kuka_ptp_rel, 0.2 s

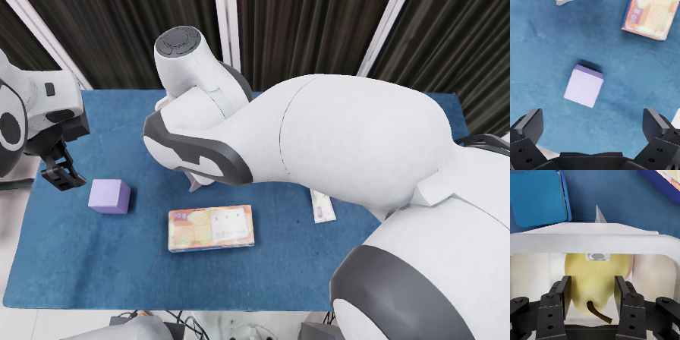R joints 26 24 17 -111 -8 134 136, 466 163 138, -1 1 -100, -72 69 1, 37. L joints 21 -37 -2 -152 -2 115 38, 328 354 302, 0 0 -100, -90 -44 0, 85. Camera 123 14 864, 36 3 -93, 10 -100 0

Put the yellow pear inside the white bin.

R: PTP_REL {A1 -0.08, A2 0.00, A3 0.07, A4 0.13, A5 0.10, A6 -0.16, A7 -0.32}
R: GRIP(52.4)
L: GRIP(85.0)
